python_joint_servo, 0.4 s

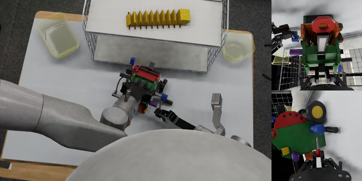R joints 5 31 -51 -74 107 17 12, 355 -12 46, 47 77 -42, -22 -36 -91, 9. L joints -66 30 121 -104 82 12 -55, 411 52 132, 67 -21 -71, 29 96 -1, 14. Camera 96 34 1021, 32 4 -95, 11 -99 0
right.servo_j([0.091, 0.538, -0.899, -1.286, 1.863, 0.296, 0.203])
right.gripper.move(0.009)
left.servo_j([-1.159, 0.526, 2.108, -1.823, 1.428, 0.204, -0.953])
left.gripper.move(0.014)

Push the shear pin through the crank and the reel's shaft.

right.servo_j([0.050, 0.519, -0.866, -1.315, 1.922, 0.260, 0.151])
right.gripper.move(0.000)
left.gripper.move(0.000)
